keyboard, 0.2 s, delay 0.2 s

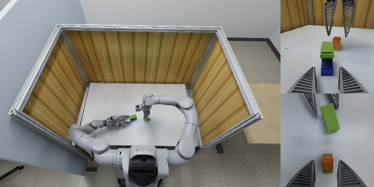R 59 1339 583, -3 100 -2, -4 2 100, 57. L -95 1391 573, 87 38 30, 33 0 -94, 56. Camera 1416, 1 85 53, 100 -1 0

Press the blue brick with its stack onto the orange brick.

R> d2 r2 s5 e6 j5 L> d1 f1 w1 z2
